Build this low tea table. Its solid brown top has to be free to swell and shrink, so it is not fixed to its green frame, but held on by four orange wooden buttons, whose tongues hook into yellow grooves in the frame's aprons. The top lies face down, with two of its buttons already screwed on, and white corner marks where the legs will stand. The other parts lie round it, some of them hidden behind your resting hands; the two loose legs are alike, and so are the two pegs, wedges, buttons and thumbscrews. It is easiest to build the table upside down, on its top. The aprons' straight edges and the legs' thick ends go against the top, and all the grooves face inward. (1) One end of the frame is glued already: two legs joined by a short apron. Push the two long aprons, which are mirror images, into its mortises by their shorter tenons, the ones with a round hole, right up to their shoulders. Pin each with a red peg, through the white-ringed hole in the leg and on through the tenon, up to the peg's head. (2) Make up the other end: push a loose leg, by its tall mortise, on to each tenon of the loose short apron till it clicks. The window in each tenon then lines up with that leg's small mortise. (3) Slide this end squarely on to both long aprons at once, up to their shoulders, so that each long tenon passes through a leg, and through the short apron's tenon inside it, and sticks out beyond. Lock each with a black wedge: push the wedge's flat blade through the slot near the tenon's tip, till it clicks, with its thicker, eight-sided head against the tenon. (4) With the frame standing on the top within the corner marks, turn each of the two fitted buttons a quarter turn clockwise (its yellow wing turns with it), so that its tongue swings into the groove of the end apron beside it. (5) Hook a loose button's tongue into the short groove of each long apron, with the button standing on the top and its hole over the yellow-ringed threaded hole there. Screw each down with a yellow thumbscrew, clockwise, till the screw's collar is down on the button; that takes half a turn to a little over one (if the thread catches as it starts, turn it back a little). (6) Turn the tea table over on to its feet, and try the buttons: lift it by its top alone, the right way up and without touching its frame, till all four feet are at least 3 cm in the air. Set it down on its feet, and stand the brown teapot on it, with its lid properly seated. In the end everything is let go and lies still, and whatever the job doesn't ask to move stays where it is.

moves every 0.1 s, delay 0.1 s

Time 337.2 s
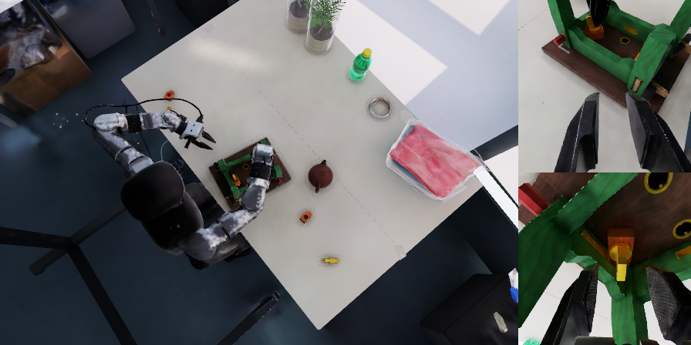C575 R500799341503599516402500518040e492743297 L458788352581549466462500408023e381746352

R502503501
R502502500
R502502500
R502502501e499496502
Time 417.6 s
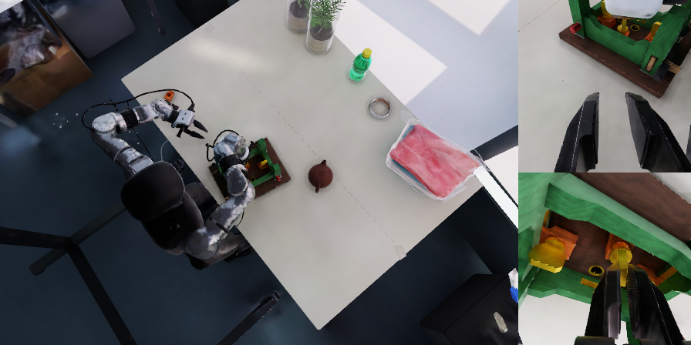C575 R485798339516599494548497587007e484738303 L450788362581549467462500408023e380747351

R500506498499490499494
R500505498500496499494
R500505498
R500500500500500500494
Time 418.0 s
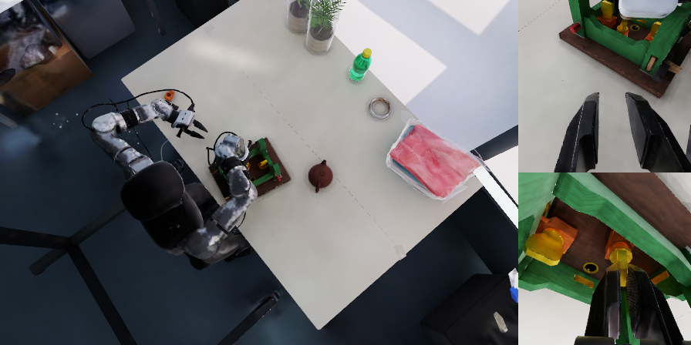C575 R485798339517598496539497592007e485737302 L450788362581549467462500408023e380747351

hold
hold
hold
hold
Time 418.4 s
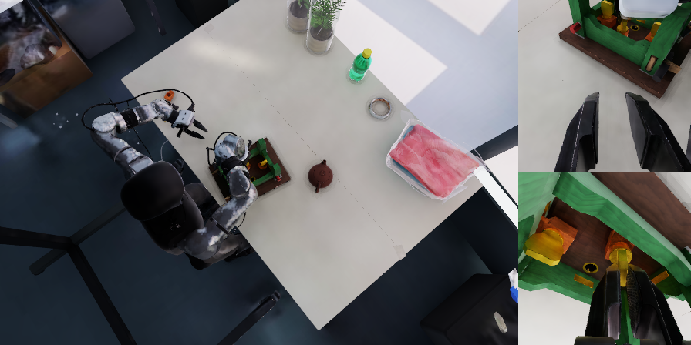C575 R485798339517598496539497592007e485737302 L450788362581549467462500408023e380747351

hold
hold
hold
R500500500500499500514
R500500500500499500508
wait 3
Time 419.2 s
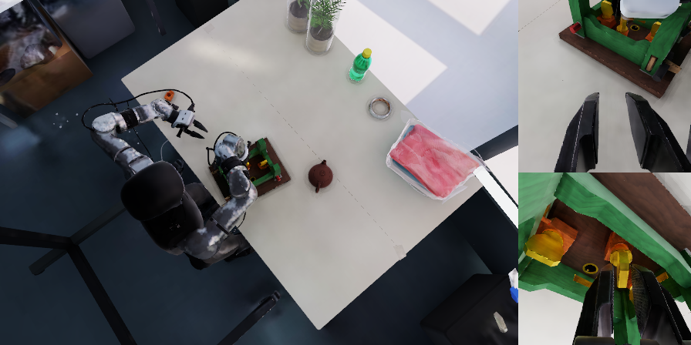C575 R484799339517599496538497593015e485737302 L450788362581549467462500408023e380747351

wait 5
R500500500500500500485
R500500500500500500485
R500500500500500500494
R500500500500500500494
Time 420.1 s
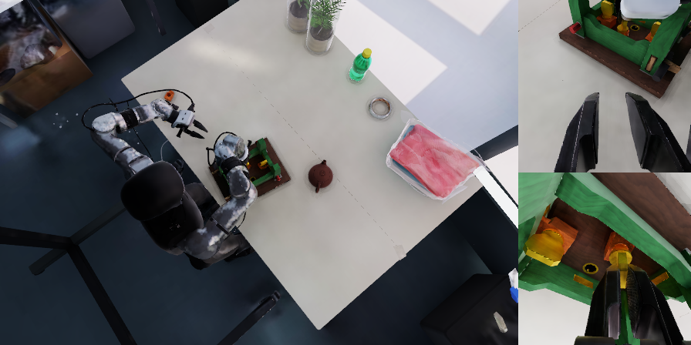C575 R485799339517599496538497593007e485737302 L450788362581549467462500408023e380747351

R500500500500500500494
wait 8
R500500499
R499500499
hold
hold
hold
hold
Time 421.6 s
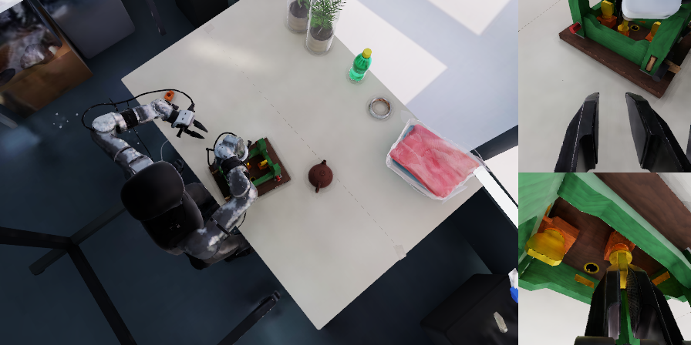C575 R485799339517598496538497593007e485737302 L450788362581549467462500408023e380747351

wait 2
R499500500500508500494
R500501500500516500494
R501503500501522500494
R501504500501524501494
R501505500501524501494
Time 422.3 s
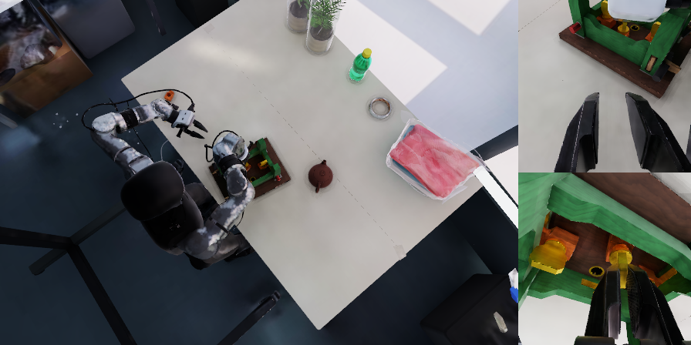C575 R484799339516598493554497584007e483738304 L450788362581549467462500408023e380747351

R502506500500523500494
R502506500500523500494
R502505499500523500494
R501504499500506500494
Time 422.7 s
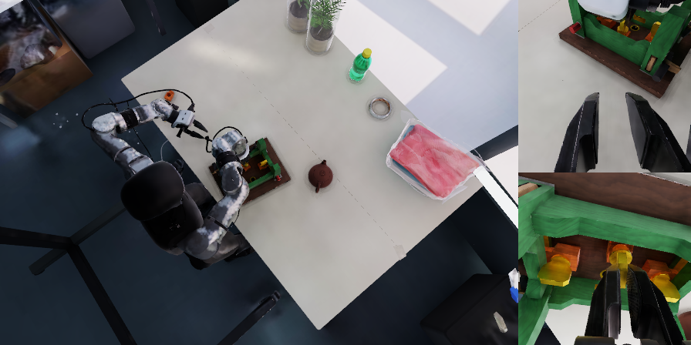C575 R484799339514598489576497565007e479740306 L450788362581549467462500408023e380747351

R501504499500490500494
R501504500500478500494
R501505500500476499494
R501505500500475498494
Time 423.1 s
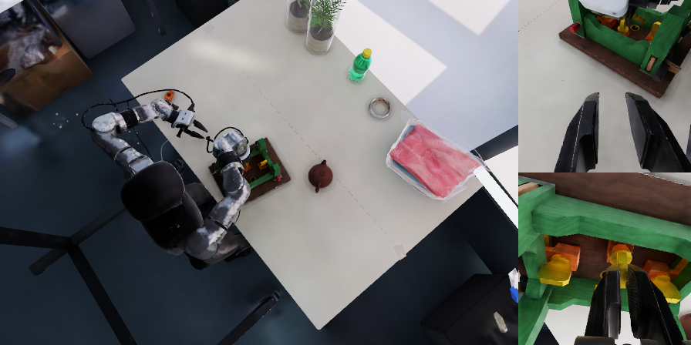C575 R484799339513599491571497570007e481740305 L450788362581549467462500408023e380747351

R501505500500475498494
R500505500499475499494
R500506500499475498494
R501506500500483499494
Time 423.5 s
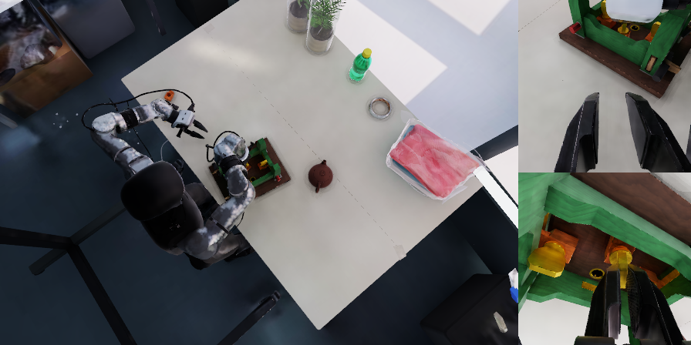C575 R484800339515599494549497587007e484738303 L450788362581549467462500408023e380747351

R501506500500490499494
R500506500500496499494
R501505500
R500500500500500500494
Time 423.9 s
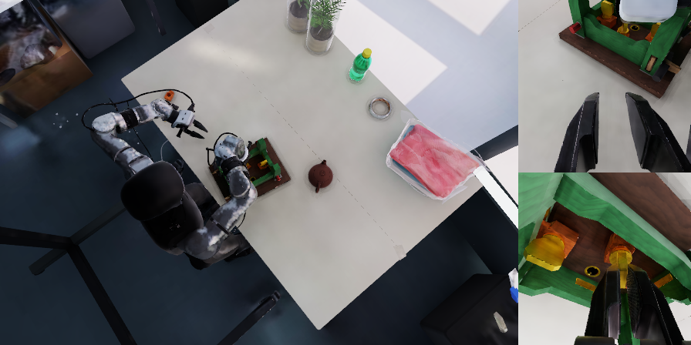C575 R484800339516599496540497592007e485738302 L450788362581549467462500408023e380747351

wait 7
R500500500500500500514
R500500500500500500508
hold
hold
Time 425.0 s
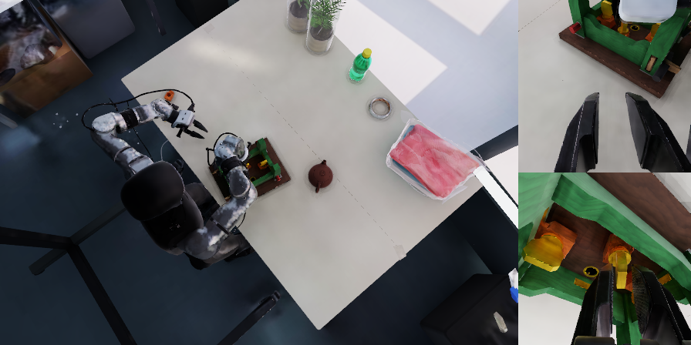C575 R484800339517599497540496592015e485738302 L450788362581549467462500408023e380747351

hold
hold
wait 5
R500500500500500500529
R500500500500500500529
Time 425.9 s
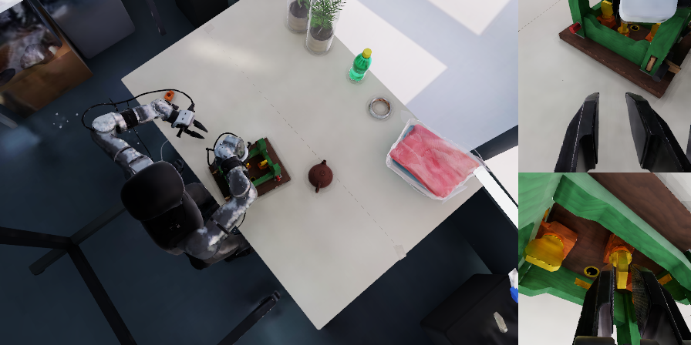C575 R484800339516599496540497592021e485738302 L450788362581549467462500408023e380747351

R500500500500500500517
hold
hold
hold
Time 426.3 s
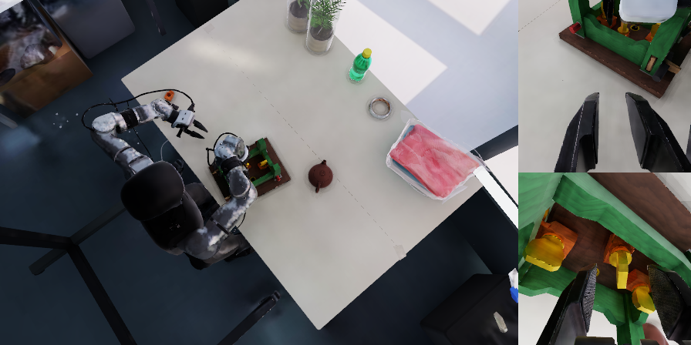C575 R484800339516599496540497592043e485737302 L450788362581549467462500408023e380747351

hold
R498487501
R496474501500499500500
R502472496500487501500
R510479490500476502500
R518490483499465502500
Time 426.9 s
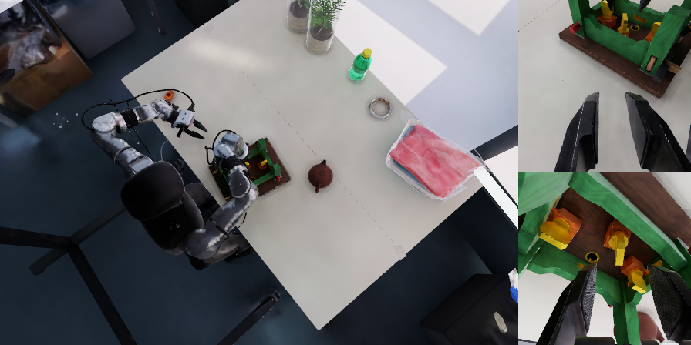C575 R485792338516599497533497594043e487732300 L450788362581549467462500408023e380747351

R523497480499460500500
R525501478499459500500
R524504478499460501500
R521507482499463501500
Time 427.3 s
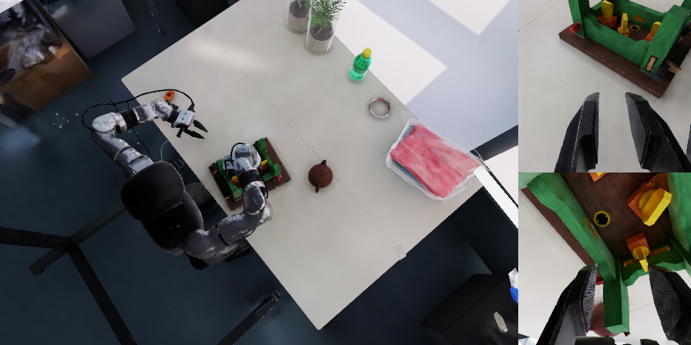C575 R495790331514599504492498600043e497728288 L450788362581549467462500408023e380747351

R518508485499465501500
R513517492499475500500
R510525497499483500500
R505519500500492500500
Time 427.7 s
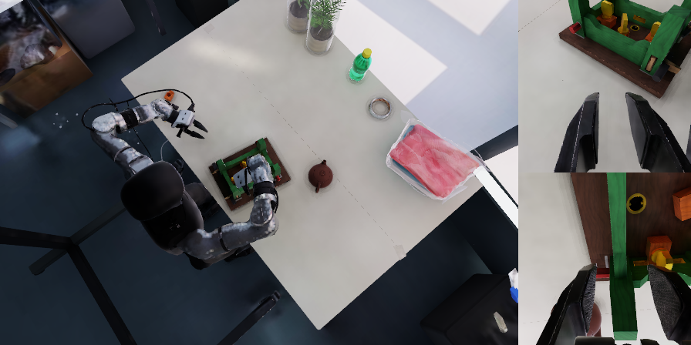C575 R501794326511599507457498590043e500729281 L450788362581549467462500408023e380747351

R504507501501497499500e502508499
R502500501
R501499502
R500498502
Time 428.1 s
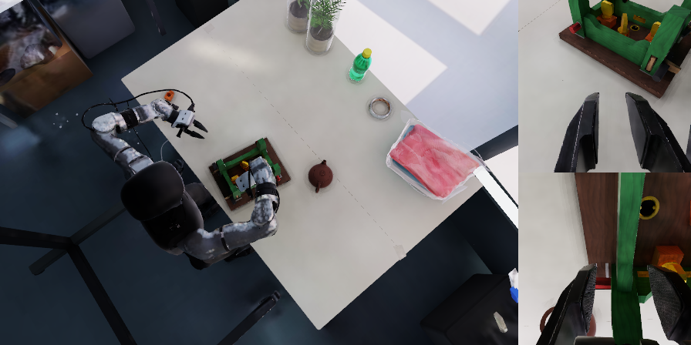C575 R502798326510599507453499588043e501732281 L450788362581549467462500408023e380747351

hold
hold
hold
hold
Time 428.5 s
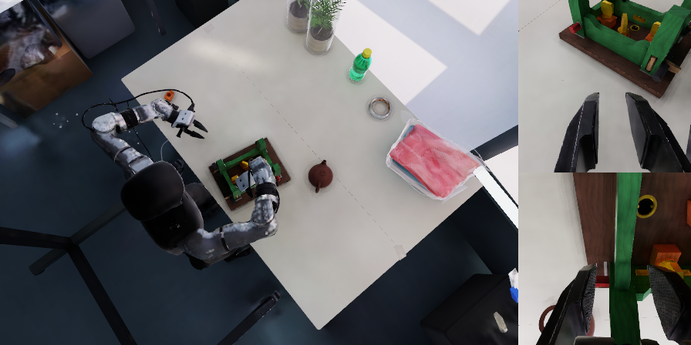C575 R502798326511599508452498588043e501733281 L450788362581549467462500408023e380747351

hold
R501506502
R502511503
R503510503
R503509501
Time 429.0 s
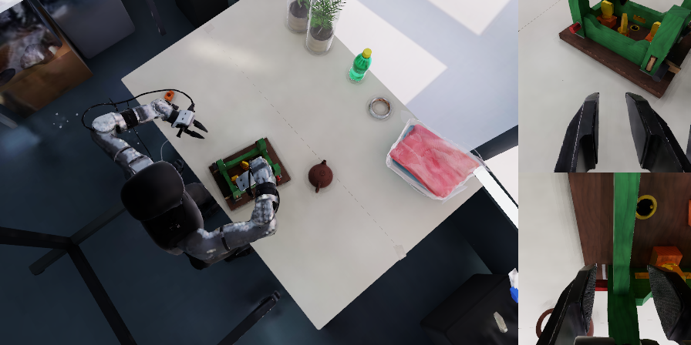C575 R502800327510599508453497588043e501734282 L450788362581549467462500408023e380747351

R503510500
R502511500
R502510500
R502508499
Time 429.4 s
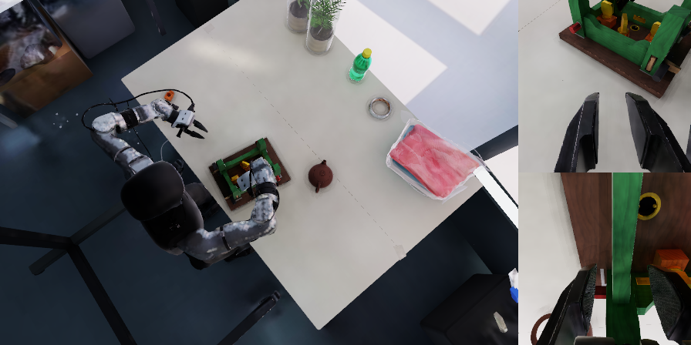C575 R503803328510599509453497588043e500736283 L450788362581549467462500408023e380747351

R502508499
R502509500
R501507500
R501504499
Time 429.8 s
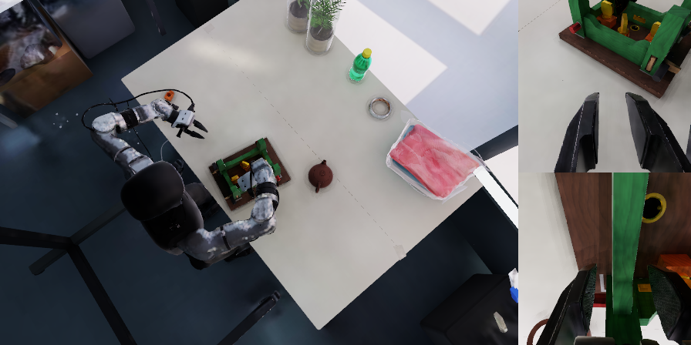C575 R503805328510599509453497588043e500737284 L450788362581549467462500408023e380747351

R501502498
R500502498
R500502498
R500502498
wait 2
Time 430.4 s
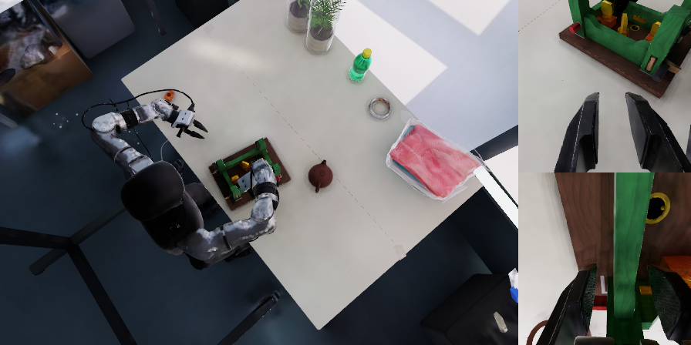C575 R503806328511599508453498588043e500738284 L450788362581549467462500408023e380747351

R500500500499501500460
R500500500499501500460
R500500500500501500471
R500500500500501500487
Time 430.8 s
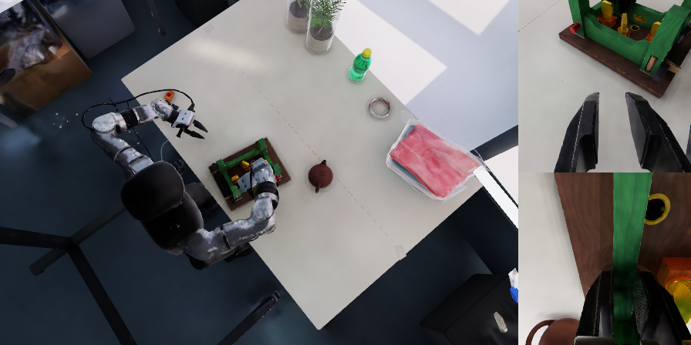C575 R503806328511599508453498588014e500738284 L450788362581549467462500408023e380747351

R500500500500501500487
R500500500500501500487
hold
hold
hold
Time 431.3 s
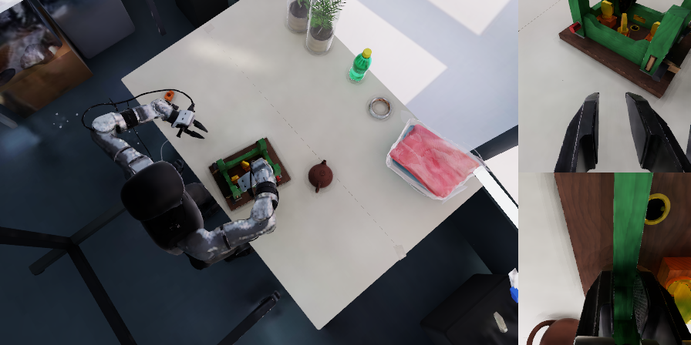C575 R503806328511599508453498588014e500738284 L450788362581549467462500408023e380747351

hold
R501500499
R502500498500499500490
R502500498
R502500498
R502500499
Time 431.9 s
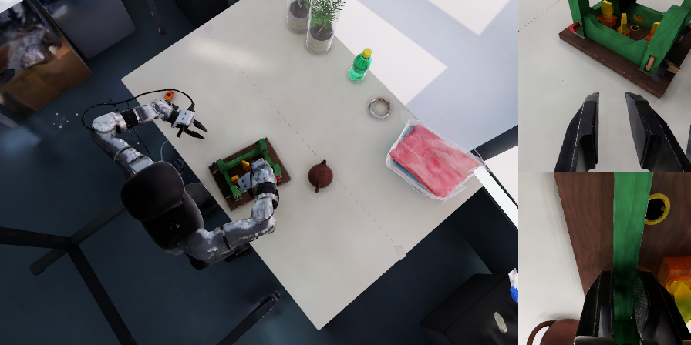C575 R503806328511599508453498588014e500738284 L450788362581549467462500408023e380747351

R502500499
R502500499
R502500499
R502500499
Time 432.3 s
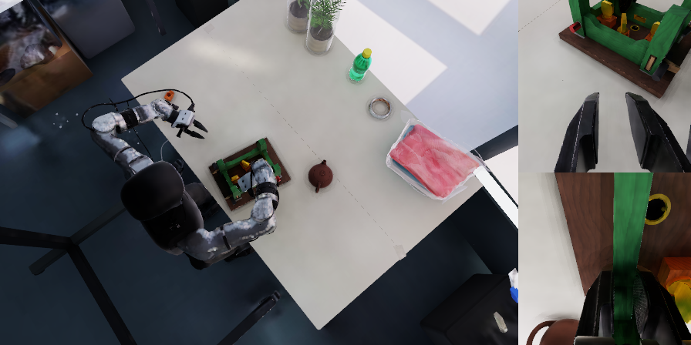C575 R503806328510599508453498588014e500738284 L450788362581549467462500408023e380747351

hold
hold
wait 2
R502500499500499500490
hold
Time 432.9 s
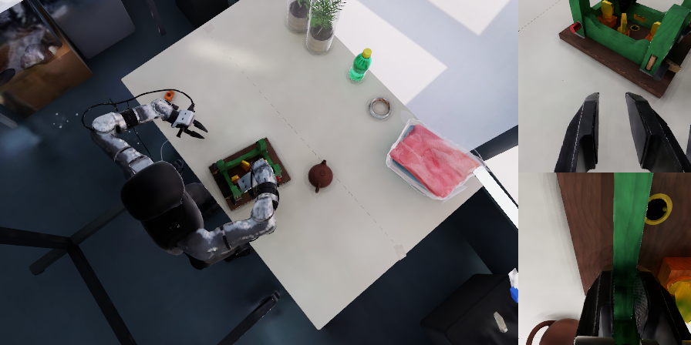C575 R504806327510599508452498588014e500738284 L450788362581549467462500408023e380747351

hold
hold
hold
R500500499500500500514 L502500499495494500500
R500500500500500500514 L505499497489488500500
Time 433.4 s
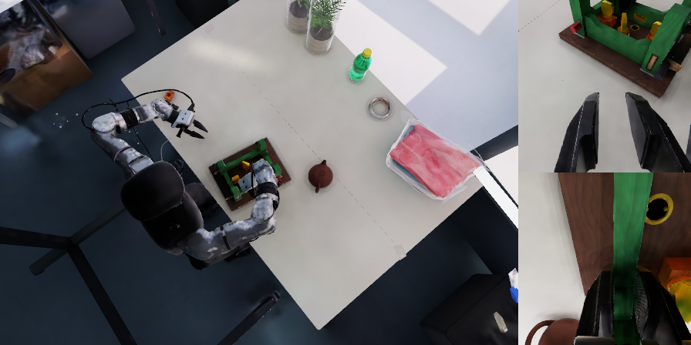C575 R504806327510599508452498588015e500737283 L450788362581549467462500407023e380747351

R498487499500500500511 L514496492479485501500
R493474501 L521494487473486501500
R491457500504506507500 L527494481468493506500
R491449500506513512500 L529496475465501511500
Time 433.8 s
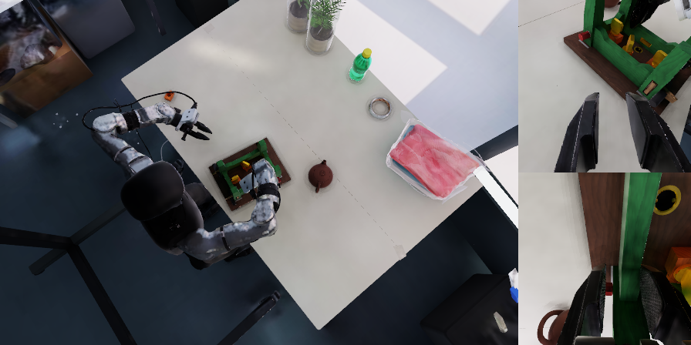C575 R505801325512599507453499588027e501734281 L456786360586541469477478405023e382748352

R493452498509520518500 L529499472470511518500
R495458498511523522500 L525504471475519524500
R498468498513525523500 L520508472486524530500
R501474500514525523500 L516511476497525533500
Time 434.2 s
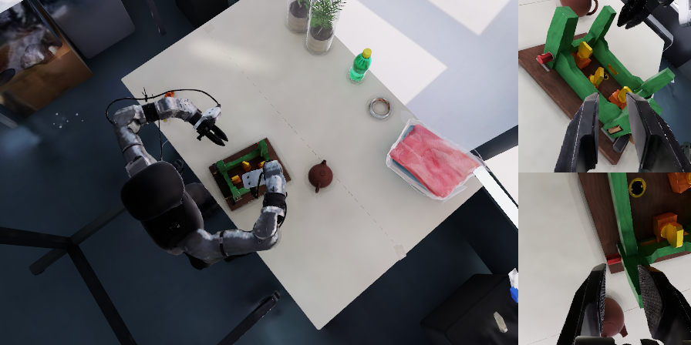C575 R507786322497599514480486597027e502729272 L470779350572539443466448421023e397752360

R505483500513526523500 L513512482508523533500
R507487500513526523500 L513512487515521531500
R509490501514527522500 L512510491522517528500
R510491501514527522500e501513479 L512509494527514525500
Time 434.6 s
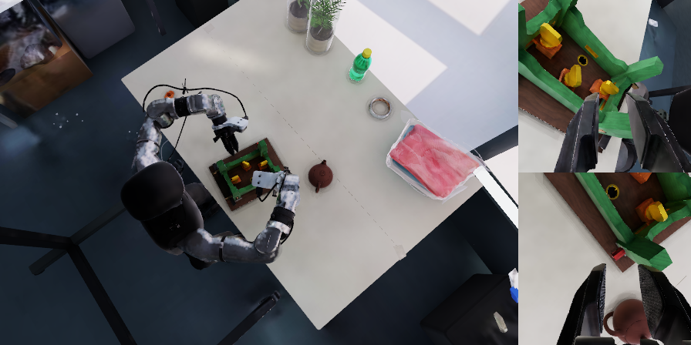C575 R510782319480593530518473595027e503730263 L478780341534564431460444428023e423747364

R511494501514527521500e500515481 L511508496531510522500
R512493502515528521500 L512507498534508519500
R513493502515528520500 L511508502536504516500
R513495501515528521500 L511507504537502513500
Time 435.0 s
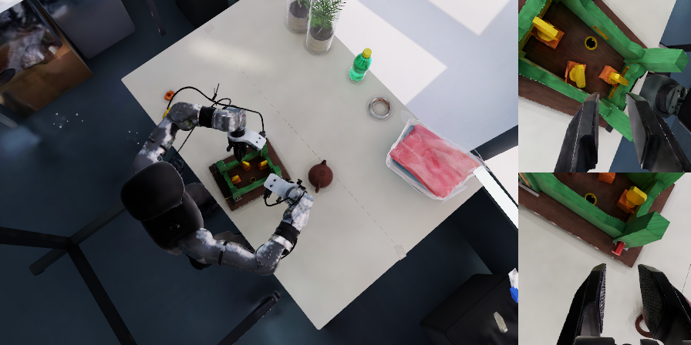C575 R515783316472582550556472578027e503734256 L483781337506589455458462418023e442737357

R514497501514528521500 L508509507535499509500
R514498501514528521500 L507509509534498506500
R514500502514527519500 L501515507523496505500
R513500501513525518500 L498521505515497503500
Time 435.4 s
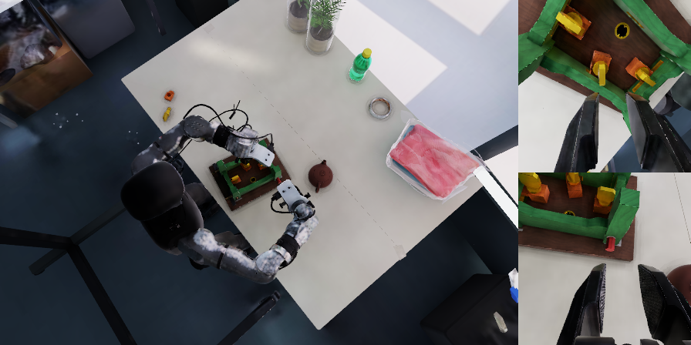C575 R520785314475568569585481550027e502738250 L486785337495600494458492409023e453731345

R511501502512522516500 L499514507509497501500
R510501503511521515500 L500504503505499500500
R507502504510518512500 L502498504504499499500
R505502504509515510500 L502496504
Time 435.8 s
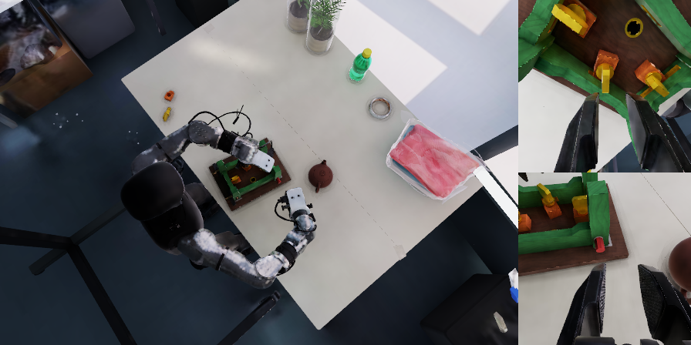C575 R523788313483557581597495524027e501741247 L485791337493600502460499408023e455732342

R502499505506509506500 L502496504e500490496
R501495506505504503500 L502496505e500490496
R500494506504501501500 L502498503
R500495505503501501500 L500500502
